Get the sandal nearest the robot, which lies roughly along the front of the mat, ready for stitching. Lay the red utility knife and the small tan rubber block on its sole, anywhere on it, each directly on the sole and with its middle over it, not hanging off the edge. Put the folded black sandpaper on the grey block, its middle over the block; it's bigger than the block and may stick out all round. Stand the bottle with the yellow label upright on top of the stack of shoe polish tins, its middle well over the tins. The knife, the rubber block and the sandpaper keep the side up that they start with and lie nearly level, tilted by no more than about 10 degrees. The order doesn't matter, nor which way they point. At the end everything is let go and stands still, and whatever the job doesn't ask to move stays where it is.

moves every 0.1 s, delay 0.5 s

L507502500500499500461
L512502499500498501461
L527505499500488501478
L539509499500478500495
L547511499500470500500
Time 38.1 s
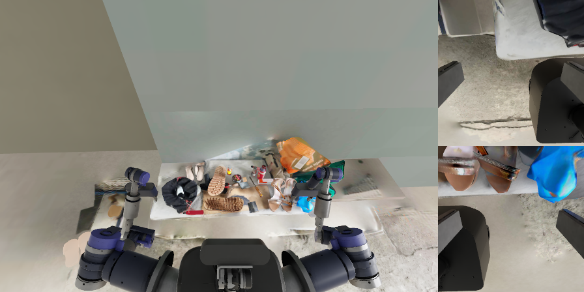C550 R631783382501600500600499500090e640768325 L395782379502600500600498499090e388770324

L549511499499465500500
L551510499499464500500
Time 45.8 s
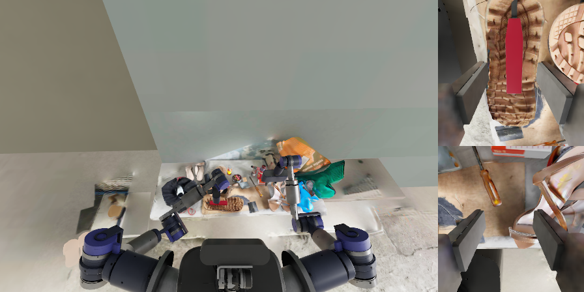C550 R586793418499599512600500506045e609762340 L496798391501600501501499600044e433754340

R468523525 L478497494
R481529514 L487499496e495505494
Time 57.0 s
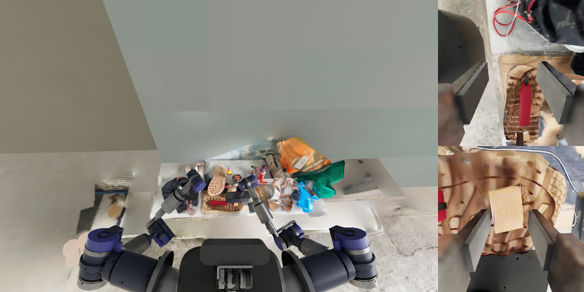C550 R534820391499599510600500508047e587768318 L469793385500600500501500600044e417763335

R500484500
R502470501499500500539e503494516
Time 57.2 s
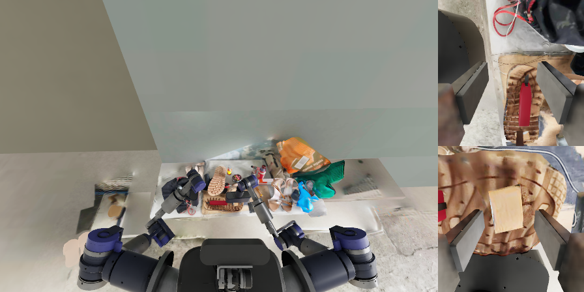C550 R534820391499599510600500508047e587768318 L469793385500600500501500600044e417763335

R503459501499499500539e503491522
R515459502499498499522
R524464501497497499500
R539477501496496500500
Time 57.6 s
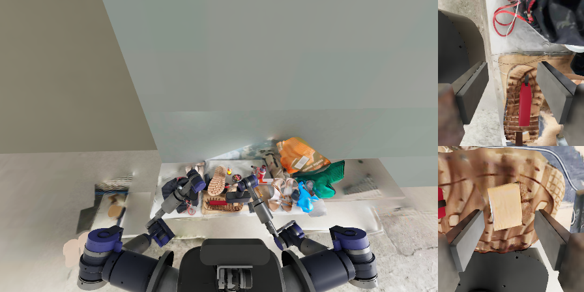C550 R535818391499599510600500508047e587768320 L469793385500600500501500600044e417763335

R550488501496495500500
R552502500495496499500
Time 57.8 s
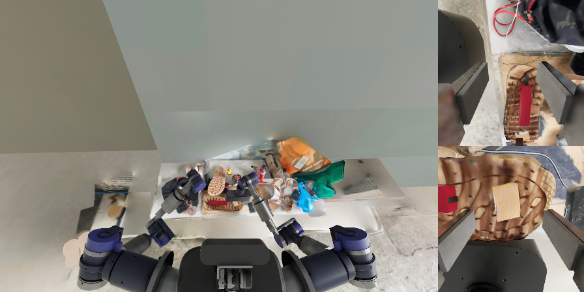C550 R535809391499600509600500508085e587766323 L469793385500600500501500600044e417763335

R548511500496497499500
R533520500497498499500
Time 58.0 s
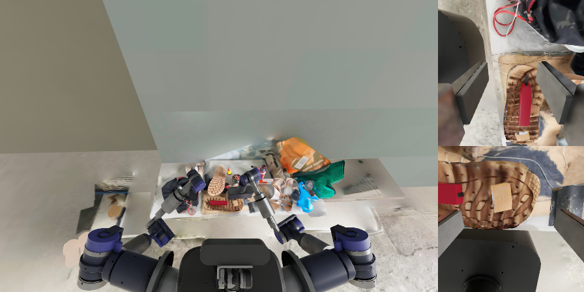C550 R540802391500600507599499510086e589765327 L469793385500600500501500600044e417763335

R519526499
R507521499
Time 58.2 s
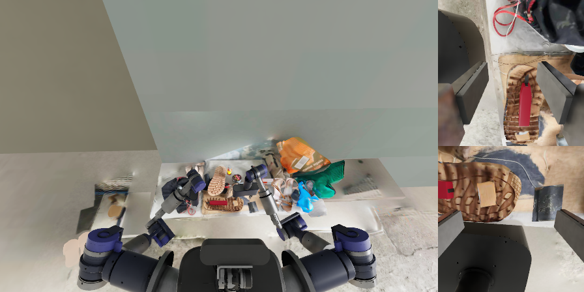C550 R550798392499600504599500515086e595766330 L469793385500600500501500600044e417763335

R502514499
R500507500
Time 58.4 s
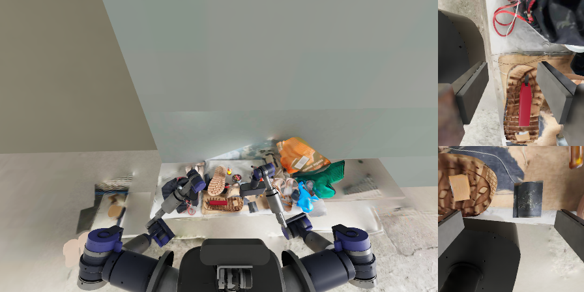C550 R560800392500600501599500517086e601767330 L469793385500600500501500600044e417763335

hold
hold
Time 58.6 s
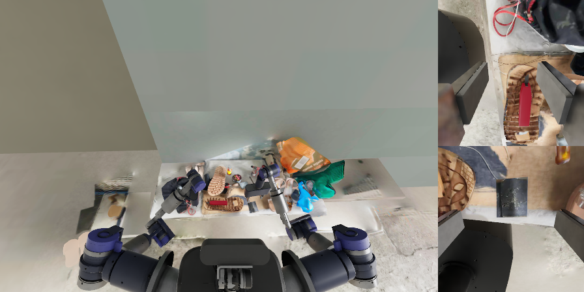C550 R564805392500600500599500517086e605769329 L469793385500600500501500600044e417763335

hold
R501508499
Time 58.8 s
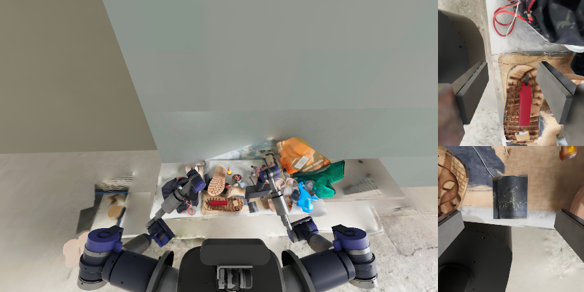C550 R564808392500600500599500517086e606769327 L469793385500600500501500600044e417763335

R501516499
R502531498500499500500
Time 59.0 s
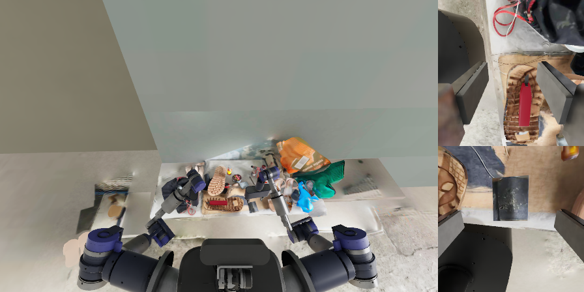C550 R564809392500600499599500517086e606769327 L469793385500600500501500600044e417763335

R502543498
R502539497
R500529498
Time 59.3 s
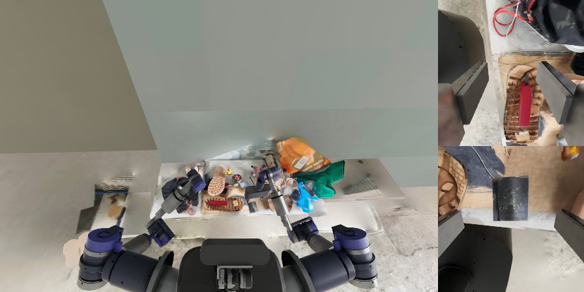C550 R564810392500600500598500517086e606770326 L469793385500600500501500600044e417763335

R500519499
R500512499
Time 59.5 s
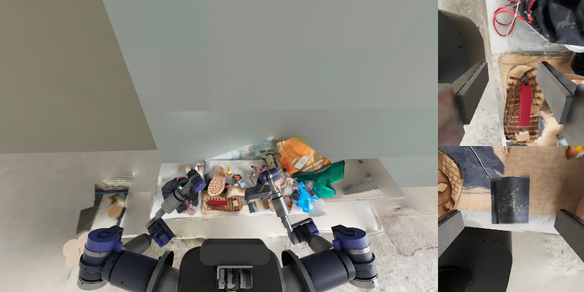C550 R565816392500600500598500518086e607771324 L469793385500600500501500600044e417763335

R500505500
R500501500
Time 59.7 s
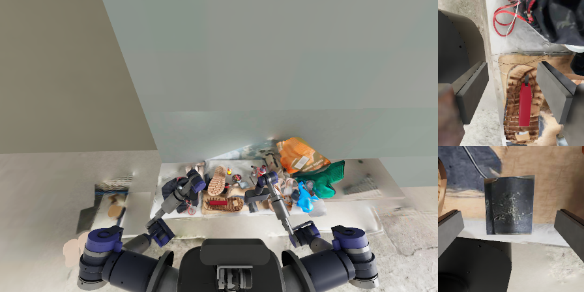C550 R565825391500600499598500518086e608772321 L469793385500600500501500600044e417763335

hold
hold
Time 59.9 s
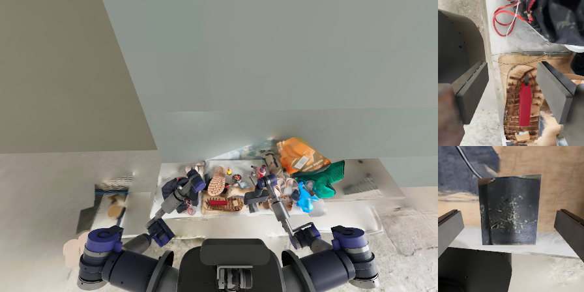C550 R565829391500600500598500518086e608773320 L469793385500600500501500600044e417763335

R500502500
R500503500
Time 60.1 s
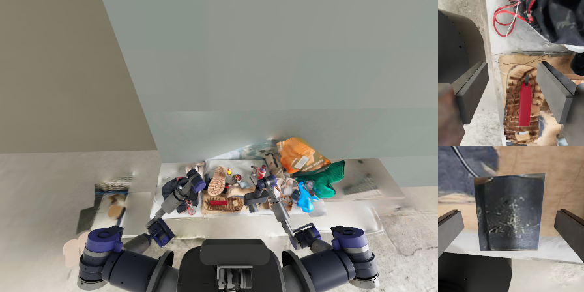C550 R565830391500600500598500518086e609773319 L469793385500600500501500600044e417763335

R500502500500500500460
R500501500500500500460
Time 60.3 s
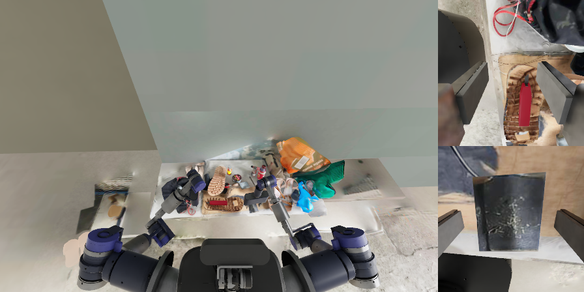C550 R565830391500600500598500518086e609773319 L469793385500600500501500600044e417763335

R500500500500500500460
R500500499500500500460
R500500500500500500460
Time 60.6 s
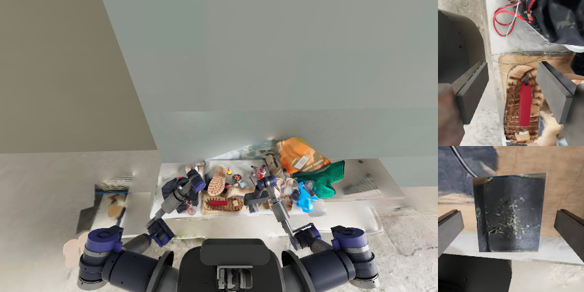C550 R565831391500600500598500518086e609773319 L469793385500600500501500600044e417763335

R500500500500500500460
hold
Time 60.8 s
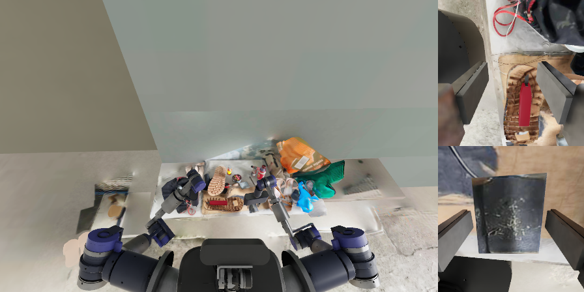C550 R565831391500600500598500518064e609773319 L469793385500600500501500600044e417763335

hold
R500493500
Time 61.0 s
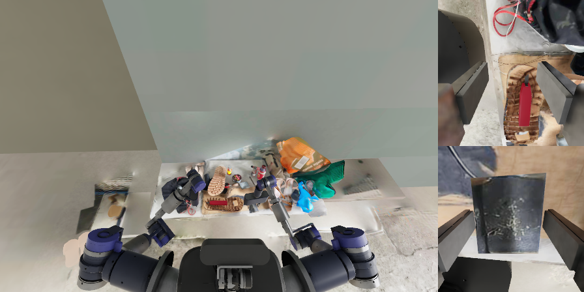C550 R565831391500600500598500518064e609773319 L469793385500600500501500600044e417763335

R500487500
R500474503
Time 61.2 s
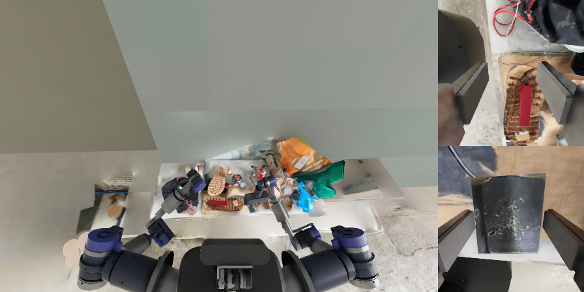C550 R565831391500600500598500518064e609773319 L469793385500600500501500600044e417763335

R499463506
R495470520501506501490
R492481533501512501490
R490490546500523500490
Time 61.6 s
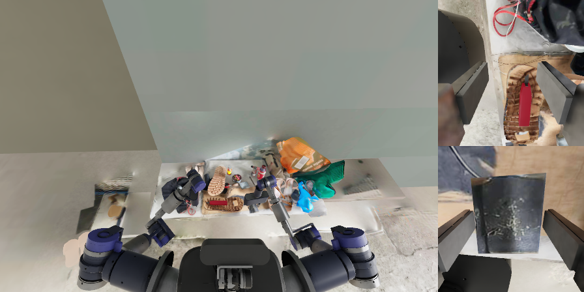C550 R565829390500600499598500518064e608773320 L469793385500600500501500600044e417763335

R486495555500531500490
R485497558500533500490
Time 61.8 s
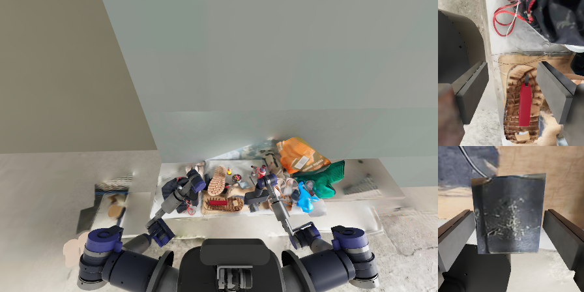C550 R565822391501600499598500519064e608772323 L469793385500600500501500600044e417763335

R485497558501533500490
R487501550501527501490
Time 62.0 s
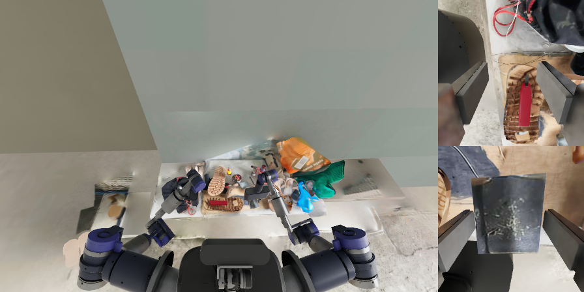C550 R564818398500600500599500510064e604769328 L469793385500600500501500600044e417763335

R489504544500521501490
R493511527500512500490
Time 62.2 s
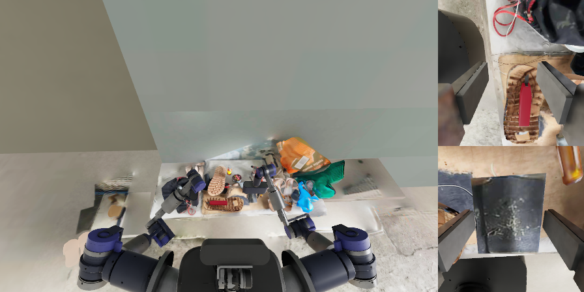C550 R562817409500600499599500486064e599763335 L469793385500600500501500600044e417763335

R496513514501504500490
R498512505
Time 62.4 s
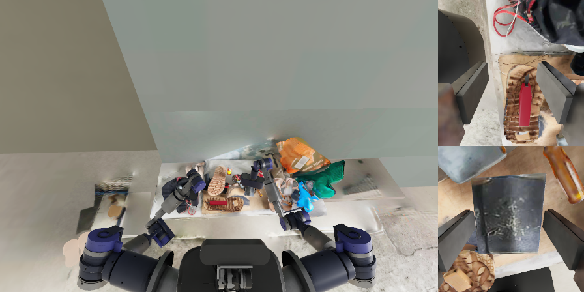C550 R559817421501600499592499462064e593756343 L469793385500600500501500600044e417763335

R500509501
R500504500
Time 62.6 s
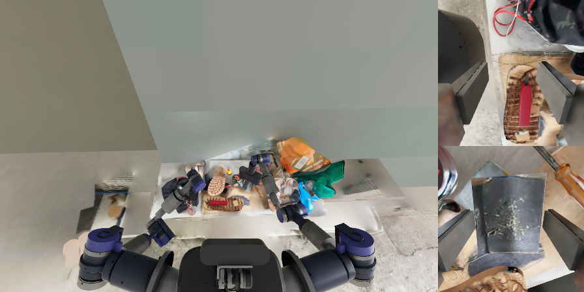C550 R556819430500600499585499447064e590749350 L469793385500600500501500600044e417763335

hold
hold
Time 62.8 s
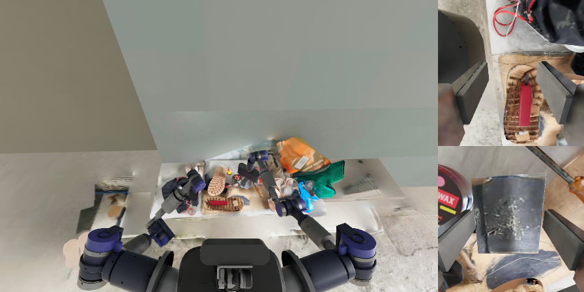C550 R555821433500600500583500445064e589745353 L469793385500600500501500600044e417763335

hold
R500500501500500500515
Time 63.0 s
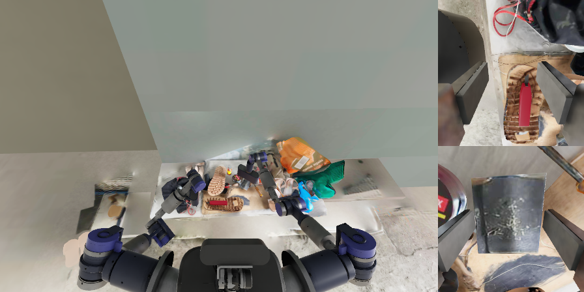C550 R555824433500600500583500445064e589745353 L469793385500600500501500600044e417763335

R500500500500500500515
R500500500500500500510
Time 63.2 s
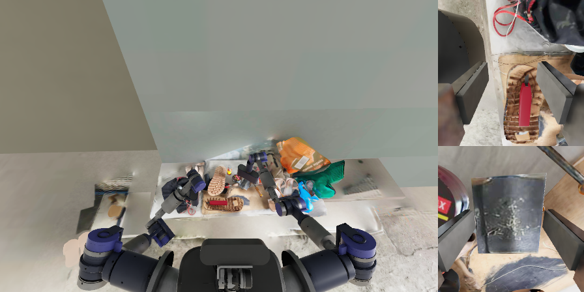C550 R555824433500600500583500445064e589745353 L469793385500600500501500600044e417763335

hold
hold
hold
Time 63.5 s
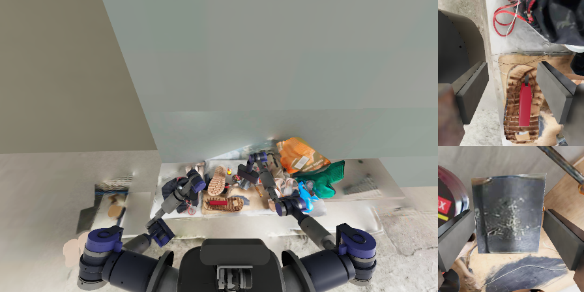C550 R555824433500600500583500444067e589745353 L469793385500600500501500600044e417763335

R500492500
R500484500
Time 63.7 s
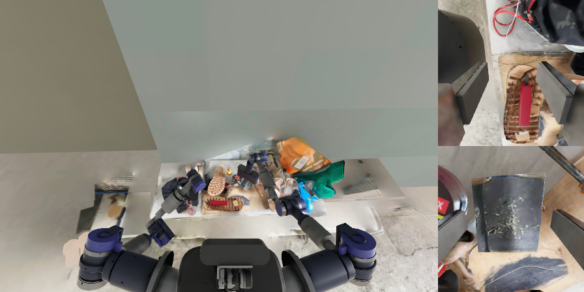C550 R555824433500600500583500445078e589745353 L469793385500600500501500600044e417763335

R500466501502496498478
R500451501505492497478
R493448507511486495492
R486452512515480493500
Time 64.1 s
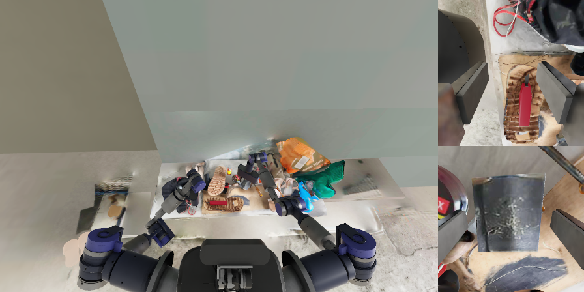C550 R555823433500600500583500444078e589745353 L469793385500600500501500600044e417763335

R472468521517478493500
R461481530518478494500
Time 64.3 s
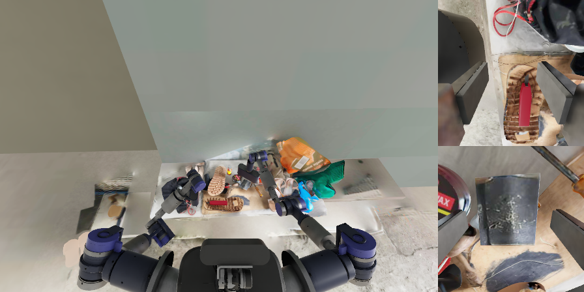C550 R555817433501600501584500446065e589745353 L469793385500600500501500600044e417763335

R454493535519476495500
R451498538520475497500
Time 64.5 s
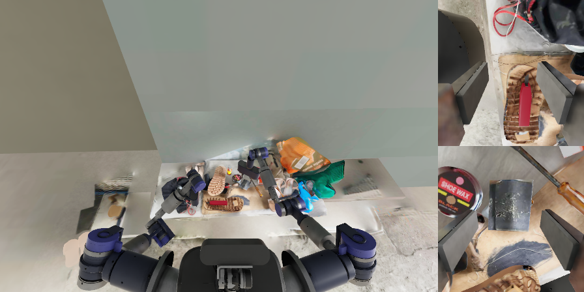C550 R554804436503600509589502454058e588746352 L469793385500600500501500600044e417763335

R459505530514484499500
R468508524507492500500
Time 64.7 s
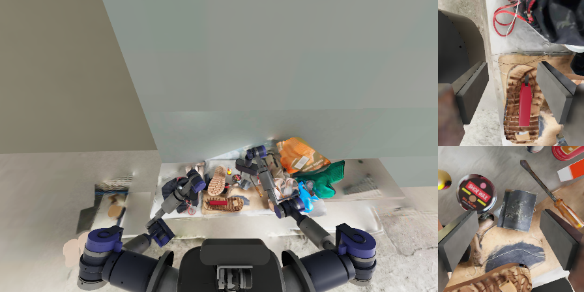C550 R549797439506597522595501470058e586747350 L469793385500600500501500600044e417763335

R482511513503496500500
R493509506
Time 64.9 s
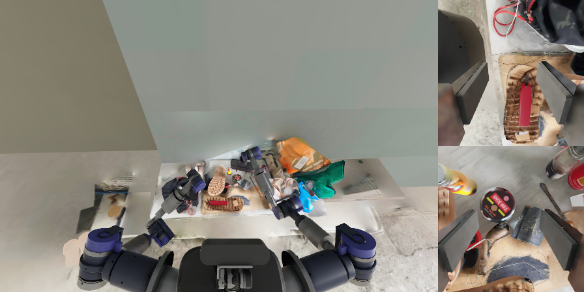C550 R539795447504593537599501487058e584747349 L469793385500600500501500600044e417763335

R498506501
R500502499
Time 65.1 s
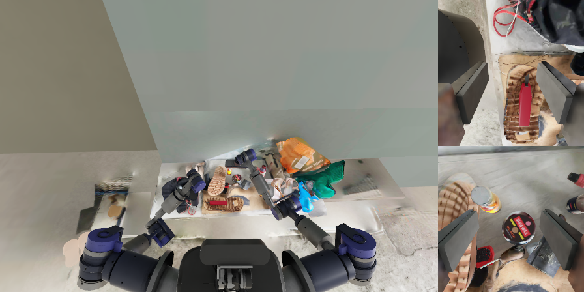C550 R530796454499588547600500501058e582746349 L469793385500600500501500600044e417763335

hold
hold
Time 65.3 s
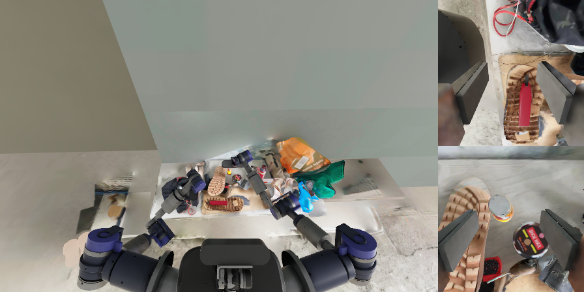C550 R526798457498587550600501504058e581745350 L469793385500600500501500600044e417763335

hold
hold
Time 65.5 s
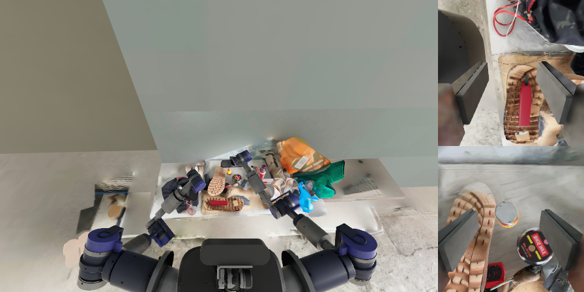C550 R526800457498587550600500504058e580744350 L469793385500600500501500600044e417763335

R499506503
R498511506
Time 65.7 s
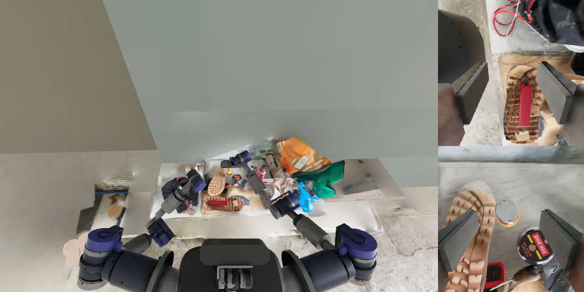C550 R526799457498587550600500504058e580744350 L469793385500600500501500600044e417763335

R498517508
R498520510500501500500
R498516508
R498510506
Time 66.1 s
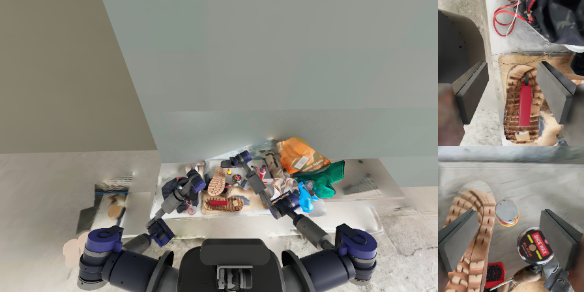C550 R525800458497587550600500505058e580744350 L469793385500600500501500600044e417763335

R500504503
hold
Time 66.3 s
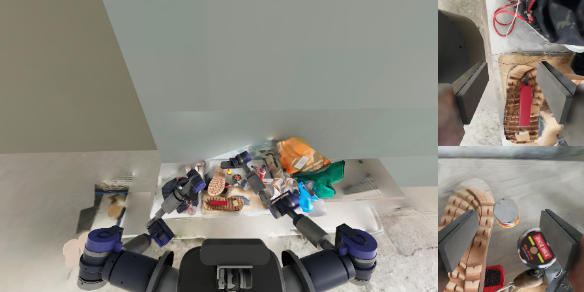C550 R525804459498587550600500505058e580743350 L469793385500600500501500600044e417763335

hold
hold
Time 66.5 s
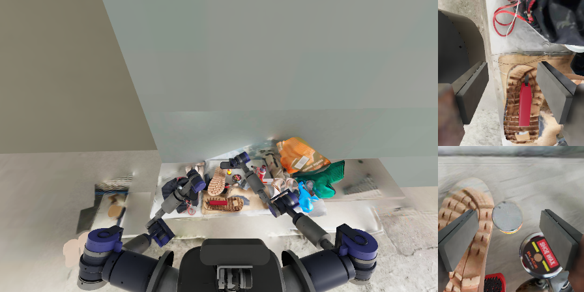C550 R525809461498587549600500504058e579741352 L469793385500600500501500600044e417763335

hold
R500500500500500500460
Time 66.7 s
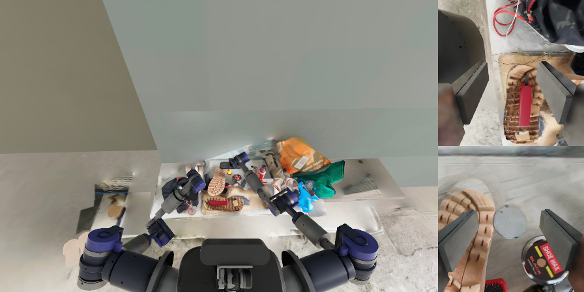C550 R524810461498587549600500504058e578740352 L469793385500600500501500600044e417763335

R500500500499500500460
R500500500500500500460
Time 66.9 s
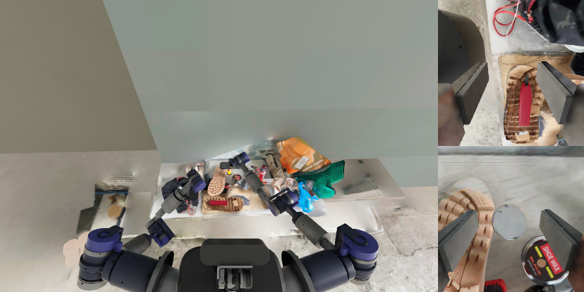C550 R524810461498587549600500504058e578740352 L469793385500600500501500600044e417763335

R500499500500500500472
R500501499500500500472
R500500500500500500472
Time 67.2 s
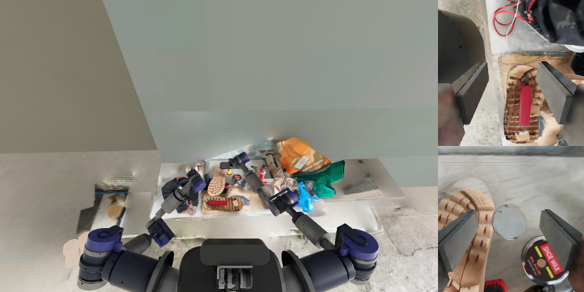C550 R524810461498587549600500504040e578740352 L469793385500600500501500600044e417763335

R500494500
R500488500
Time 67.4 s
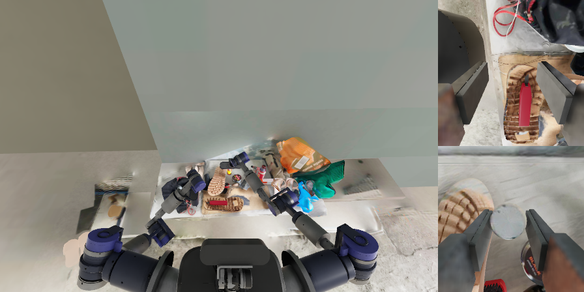C550 R524809462498587549600500504030e578740352 L469793385500600500501500600044e417763335

R502477498
R505468496
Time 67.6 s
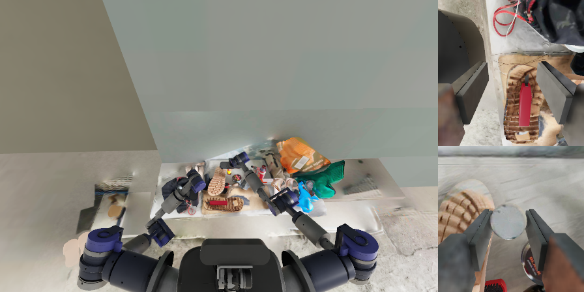C550 R524809462498587549600500504030e578740352 L469793385500600500501500600044e417763335

R514475488
R522484480
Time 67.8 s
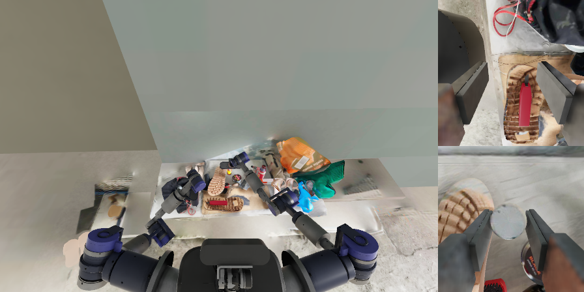C550 R525809461498587549600500504030e578740352 L469793385500600500501500600044e417763335

R528498475
R529503475
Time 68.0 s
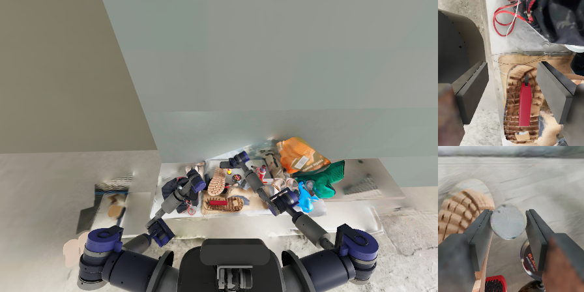C550 R524804460498587549600500504030e579740352 L469793385500600500501500600044e417763335

R521510481
R512513489
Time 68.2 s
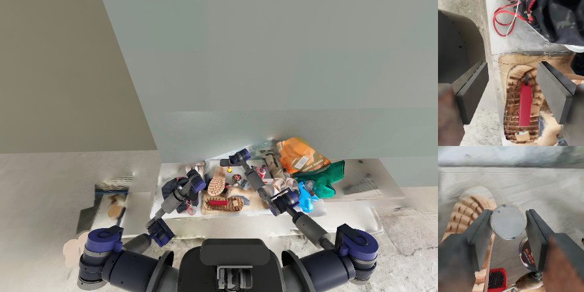C550 R526796459497586550600500504030e581743351 L469793385500600500501500600044e417763335

R506512495
R501509498
